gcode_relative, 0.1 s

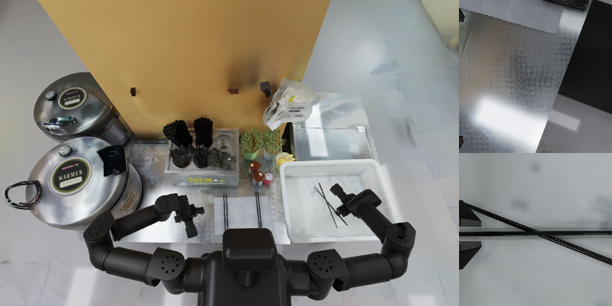R 319 -539 41, 3 2 -100, 58 -82 0, 17. L 260 260 127, 0 -1 -100, -35 93 -1, 107. Camera 13 38 1380, 44 2 -90, 2 -100 -2

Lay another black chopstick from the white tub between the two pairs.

T1 G91 G1 X1.3 Y-0.1 Z-5.4 A0.0 B0.0 C0.0 S17.5
T2 G91 G1 X0.0 Y0.0 Z0.0 A0.0 B0.0 C0.0 S106.6
